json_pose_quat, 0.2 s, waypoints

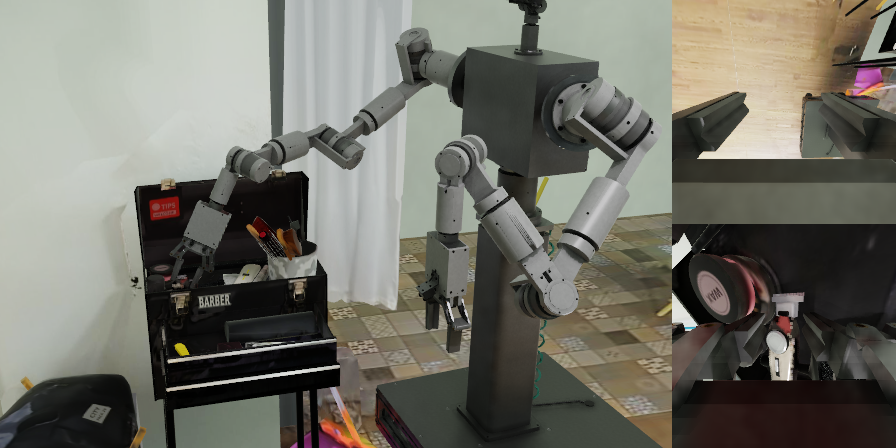R 765 -242 29, 44 1 -90, -84 37 -41, 42. L 392 463 146, -1 -3 -100, -2 -100 3, 74. Camera 1023 1616 850, -32 -88 -34, -94 34 0
{"right": {"position": [0.765, -0.242, 0.029], "rotation": [0.191, -0.548, 0.805, -0.122], "gripper": 0.042}, "left": {"position": [0.392, 0.463, 0.146], "rotation": [0.014, 1.000, -0.008, -0.006], "gripper": 0.074}}

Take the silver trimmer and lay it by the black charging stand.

{"right": {"position": [0.766, -0.241, 0.030], "rotation": [0.193, -0.555, 0.801, -0.118], "gripper": 0.000}, "left": {"position": [0.391, 0.464, 0.146], "rotation": [0.014, 1.000, -0.007, -0.005]}}
